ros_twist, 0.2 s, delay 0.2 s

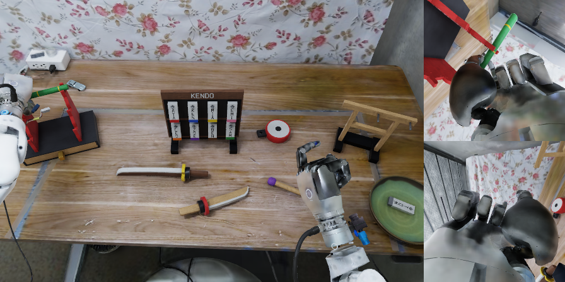R 436 -289 256, 92 -31 -22, -38 -66 -65, 35, tips 29 -136 246, 29 -181 245, 29 -143 144, 51 -138 138, 63 -148 117. L 687 506 174, 43 42 -80, 78 27 56, 14, tips -40 157 226, -40 182 227, -14 157 133, 6 160 130, 24 168 117. Camera 32 -28 877, 57 0 -82, -1 -100 0

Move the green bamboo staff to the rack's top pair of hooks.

right_twist: {linear: {x: -0.004, y: 0.092, z: -0.088}, angular: {x: 0.38, y: 0.60, z: 0.00}}
right_gripper: {position: 0.037}
right_thumb: {thumb_x: 0.000, thumb_y: 0.000, thumb_z: 0.000}
right_index: {index_x: 0.000, index_y: 0.000, index_z: 0.000}
right_middle: {middle_x: 0.000, middle_y: 0.000, middle_z: 0.000}
right_ring: {ring_x: 0.000, ring_y: 0.000, ring_z: 0.000}
right_little: {little_x: 0.000, little_y: 0.000, little_z: 0.000}
left_twist: {linear: {x: 0.000, y: -0.002, z: -0.012}, angular: {x: 0.00, y: 0.00, z: -0.05}}
left_gripper: {position: 0.030}
left_thumb: {thumb_x: -0.017, thumb_y: -0.028, thumb_z: 0.012}
left_index: {index_x: -0.007, index_y: 0.020, index_z: 0.007}
left_middle: {middle_x: 0.000, middle_y: 0.000, middle_z: 0.000}
left_ring: {ring_x: 0.000, ring_y: 0.000, ring_z: 0.000}
left_little: {little_x: 0.000, little_y: 0.000, little_z: 0.000}
